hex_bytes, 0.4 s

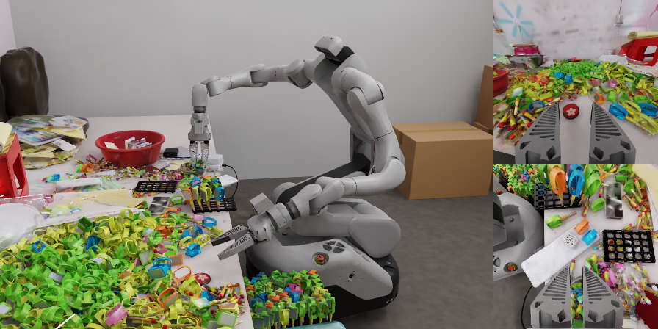R -216 760 2065, -2 97 -26, -100 -3 -4, 30. L -84 749 1302, -88 37 -28, -29 3 96, 77. Camera 839, 0 34 94, 100 0 0

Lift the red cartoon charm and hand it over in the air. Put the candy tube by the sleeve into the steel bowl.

7967D984285E7B0721BE977B79886A82D8007B257C
